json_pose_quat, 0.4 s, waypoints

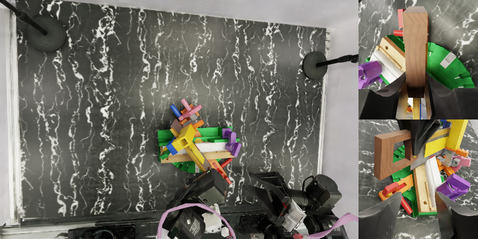R 226 -160 145, 17 97 -15, 89 -9 45, 49. L 238 -35 109, -17 -65 -74, -53 69 -49, 18. Camera 458 179 723, -6 -18 -98, 2 -98 18
{"right": {"position": [0.226, -0.160, 0.145], "rotation": [0.292, -0.452, -0.610, -0.582], "gripper": 0.049}, "left": {"position": [0.238, -0.035, 0.109], "rotation": [0.174, 0.233, -0.904, 0.315], "gripper": 0.018}}

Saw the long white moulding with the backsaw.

{"right": {"gripper": 0.048}, "left": {"position": [0.216, -0.051, 0.109], "rotation": [0.161, 0.239, -0.906, 0.310], "gripper": 0.000}}
